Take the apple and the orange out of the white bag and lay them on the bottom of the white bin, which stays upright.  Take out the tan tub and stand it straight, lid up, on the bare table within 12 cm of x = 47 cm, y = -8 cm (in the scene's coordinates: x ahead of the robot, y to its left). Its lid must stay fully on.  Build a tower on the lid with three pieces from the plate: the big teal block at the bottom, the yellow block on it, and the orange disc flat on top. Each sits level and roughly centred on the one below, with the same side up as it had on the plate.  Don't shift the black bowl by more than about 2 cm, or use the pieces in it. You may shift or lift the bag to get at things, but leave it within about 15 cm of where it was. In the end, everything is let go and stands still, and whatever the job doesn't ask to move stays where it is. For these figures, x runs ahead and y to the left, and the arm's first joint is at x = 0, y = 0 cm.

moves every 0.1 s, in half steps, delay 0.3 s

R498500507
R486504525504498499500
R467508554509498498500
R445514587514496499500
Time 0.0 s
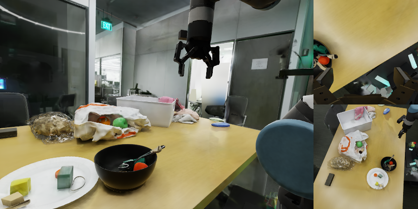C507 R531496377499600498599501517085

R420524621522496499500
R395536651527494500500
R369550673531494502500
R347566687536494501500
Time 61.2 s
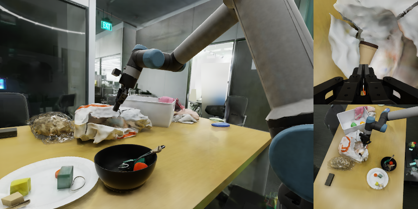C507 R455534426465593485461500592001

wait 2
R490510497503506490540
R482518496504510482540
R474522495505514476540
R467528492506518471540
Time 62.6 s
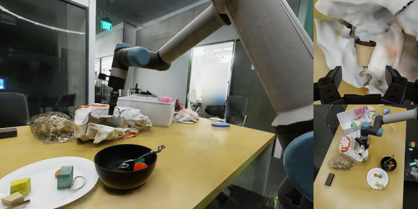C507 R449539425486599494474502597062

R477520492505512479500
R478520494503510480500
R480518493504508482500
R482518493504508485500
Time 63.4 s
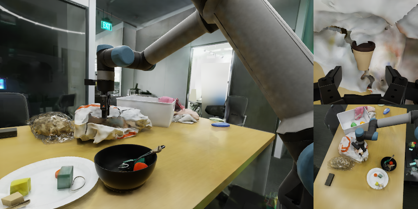C507 R445543424503600499484502599062

R486512495501504492500
R488512494501504492500
R488510494501504492500
R489510495501504492500
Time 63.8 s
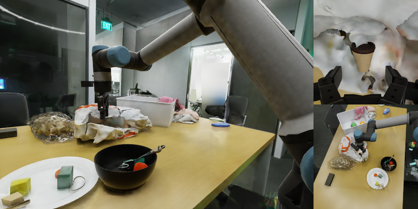C507 R443544423508600500487501599062

R489510495501504492500
R489510495500504493500
R489510495501504494500
R491510494501504494500
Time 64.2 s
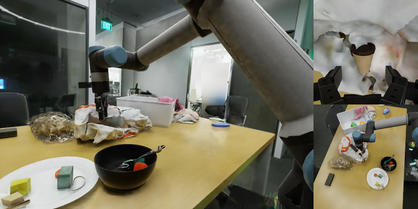C507 R442545423511599500489501599062

R491510494501502494500
R491510494501502494500
R491512494501502492500
R489510495501502492500
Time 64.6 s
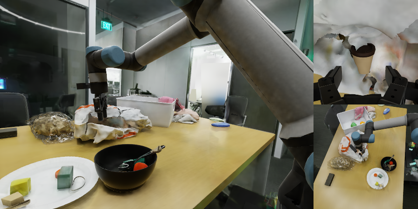C507 R442546423513599501491501600062

R492510496501502494500
R492508496
R495508496
R495506496
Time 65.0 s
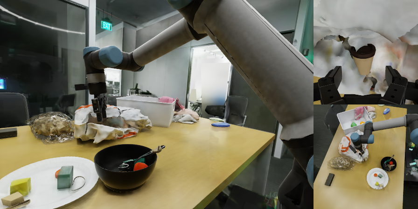C507 R441546423517599501492500600062

R495506496
R495504496
R498504497
hold
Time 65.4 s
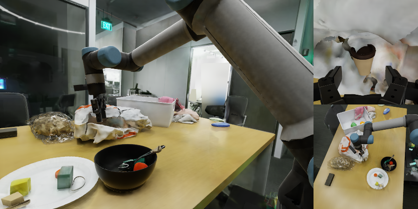C507 R441547423517598501492500600062

hold
hold
hold
R503512500496500501500
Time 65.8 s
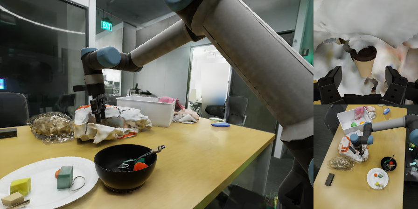C507 R440547422517598501492500600062

R506522501490502500500
R510534500487502499500
R511540502484502499500
R511536502484502499500
R510534503489502498500
R510532503492502499500
R509530506
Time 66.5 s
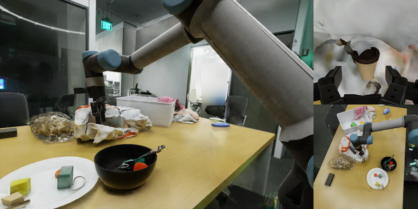C507 R441551422518598497493505600062

R509528506
R509528506
R508526504
R508524504
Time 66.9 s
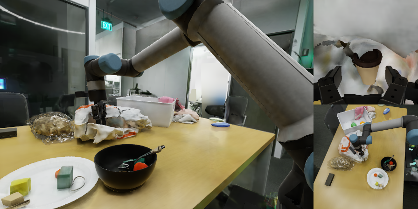C507 R441554422518598493493509599062

R508522504497500500500
R508522504
R508520504
R508518504
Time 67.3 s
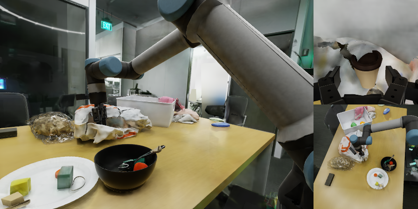C507 R442557422518598492493509599062

R507516502
R507516502
R507514502
R507514502
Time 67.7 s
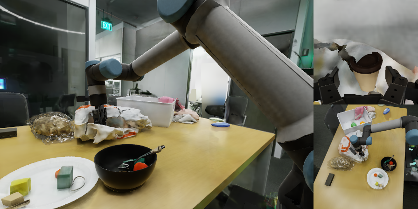C507 R442559422518598492493510599062

R507512502
R507512502
R507512502
R507512502
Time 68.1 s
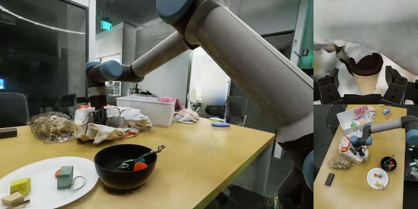C507 R442561422518598492493510599062

R507512502
R508510504
R508510504
R508510504
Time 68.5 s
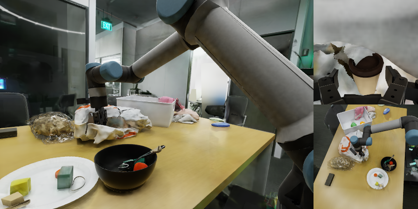C507 R443562422518598492493510599062

R507512502
R505510504
R505508504
R505506504
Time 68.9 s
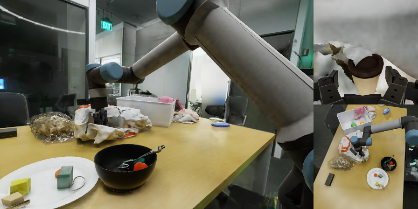C507 R443562422518598492493510599062

R505504504
R505504504
R505504504
R504502502
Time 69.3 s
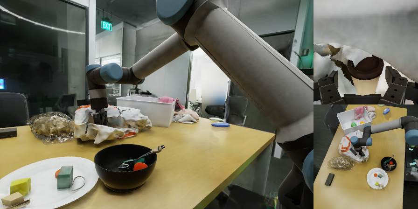C507 R443563422518598492493510599062

hold
hold
hold
hold
R499500498
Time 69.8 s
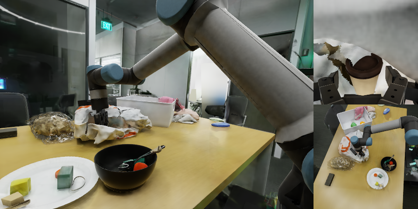C507 R444564422518598491493510599062

R500502500
R500504500
R500506500
R500508500
R500510500
R502510499
R502510499
R502510499
R500508500
R500508500
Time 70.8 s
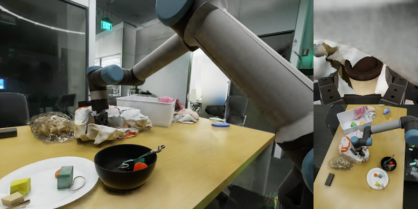C507 R444565422518598491493510599062

R501506502
hold
hold
hold
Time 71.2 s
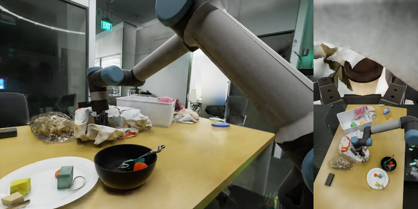C507 R444566422518598491493510599062

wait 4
R502500499
R502502499
R502504499
R502504499
R503504500
R503504500
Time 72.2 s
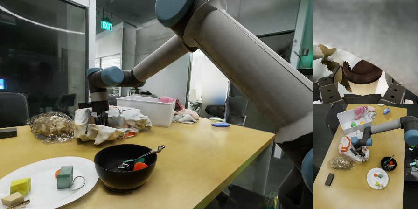C507 R444566422518598491493510599062

hold
hold
hold
R500500500500500500460
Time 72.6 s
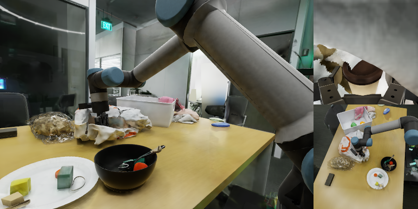C507 R444567422518598491493510599062

R500500500500500500460
R500498500500500500460
hold
R500498500500500500460
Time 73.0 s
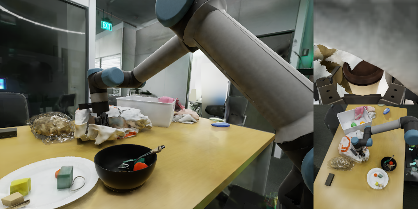C507 R445567422518598491493510599062

R500498500500500500461
R500498500500500500462
R500498500500500500462
hold
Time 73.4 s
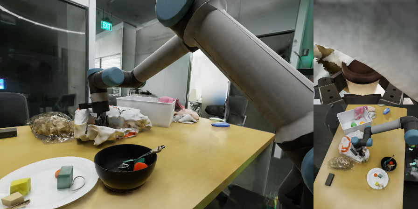C507 R445567422518598491493510599038

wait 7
R500498500500500500522
R500498500500500500522
R500498500500500500522
R500498500500500500522
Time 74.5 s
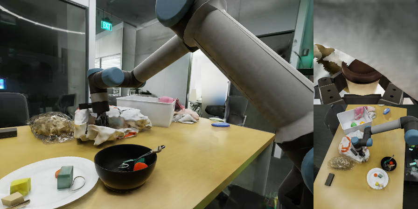C507 R445567422518598491493510599038

R500498500500500500515
hold
hold
hold
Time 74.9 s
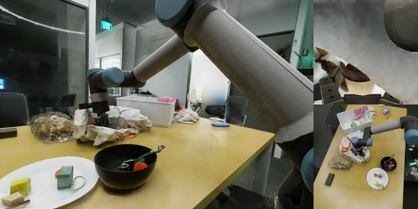C507 R445567422518598491493510599060

hold
hold
hold
hold
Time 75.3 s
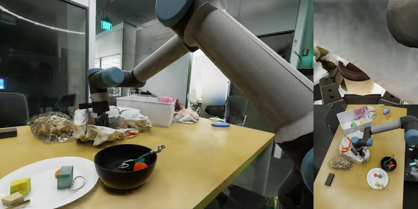C507 R445567422518598491493510599060

R496492501
R494482502
R496482501
R496486501
R497490500
R497494500
R497496500
R497496500
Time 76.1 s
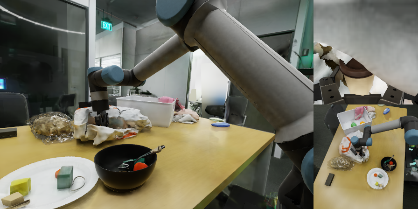C507 R444565423518598491493510599060

hold
hold
hold
hold
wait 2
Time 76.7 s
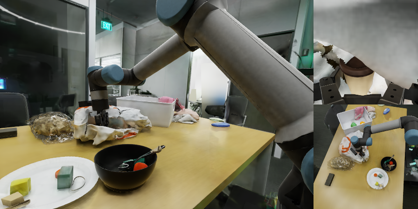C507 R444564423518598491493510599060

R502502499500500500460
R502502499500500500460
R502502499500500500460
hold
R502502499500500500460
R502502499500500500460
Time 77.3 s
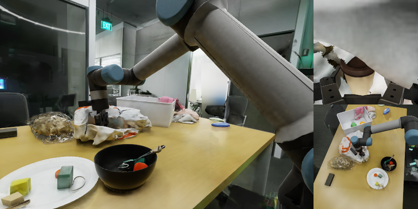C507 R444564423518598491493510599051

R502502499500500500460
R502502499500500500460
hold
hold
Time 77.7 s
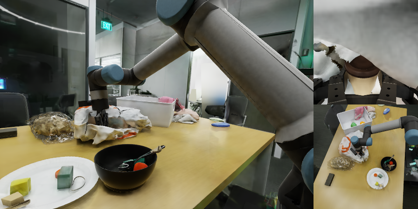C507 R444564423518598491493510599041

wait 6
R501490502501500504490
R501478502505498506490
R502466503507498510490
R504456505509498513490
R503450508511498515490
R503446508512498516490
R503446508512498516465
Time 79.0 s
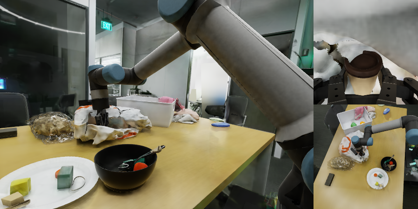C507 R444563422516598493493509599041

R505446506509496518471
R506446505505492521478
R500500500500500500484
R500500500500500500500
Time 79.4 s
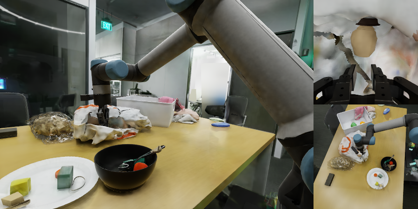C507 R445558422510599497491504600019

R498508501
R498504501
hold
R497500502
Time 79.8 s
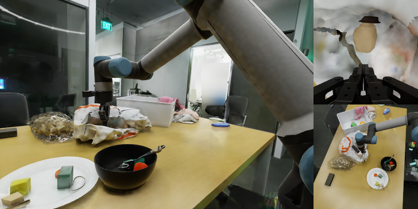C507 R445555422507600498490503599001

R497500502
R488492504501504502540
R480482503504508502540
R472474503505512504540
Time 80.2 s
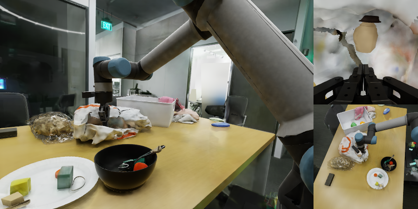C507 R445556422508600498490503599001

R467470502505514504540
R464468502505514504540
R460476500504512502529
R457484499502508503521
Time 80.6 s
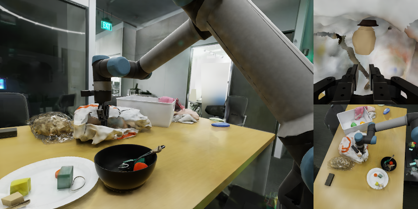C507 R443553422507600499494502600032

R453492500501504502520
R452498498501502502506
R450502500
R453502497
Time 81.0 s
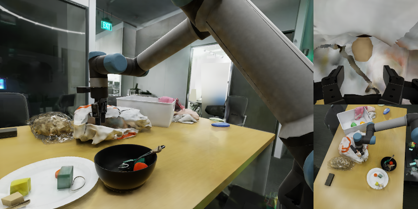C507 R439551422506600500498500600059

R464512499
R474518499
R483526500
R488528501
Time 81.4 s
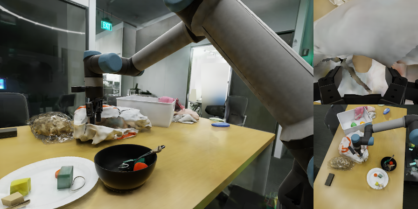C507 R433551422506600500499500600062

R491528502
R493526500
R493524500
R496522501
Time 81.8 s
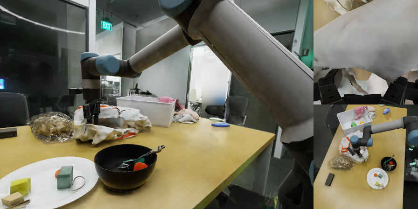C507 R431553422506600500499500600062

R497522500
R497520500
R499520498
R499518498
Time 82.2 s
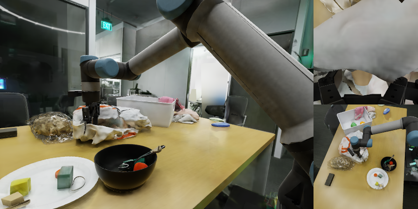C507 R431556422505600501499500600062

R499518498
R500520497
R503520498
R503522498
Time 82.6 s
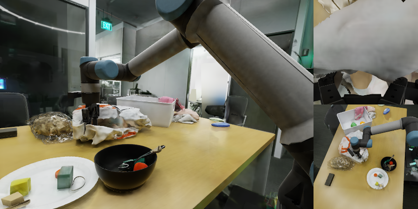C507 R430557422505600501499499600062

R505522496
R505522496
R505522496
R506524495
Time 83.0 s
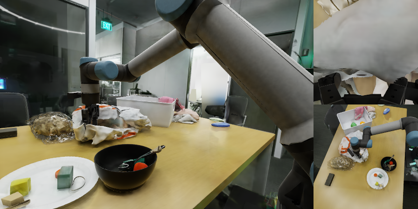C507 R430558422504600501499499600062

R506526495
R506528495
R506528495
R508530494
